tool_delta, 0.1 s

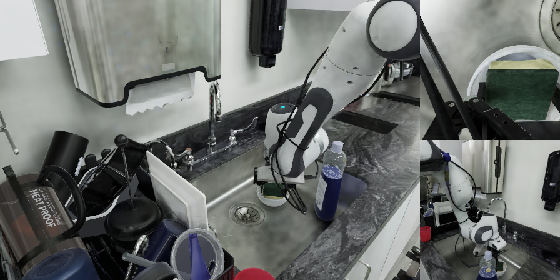R 212 626 787, 4 99 16, -98 1 20, 77. Camera 668, -1 47 88, 100 2 0

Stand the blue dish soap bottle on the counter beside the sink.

R498500498500500500501
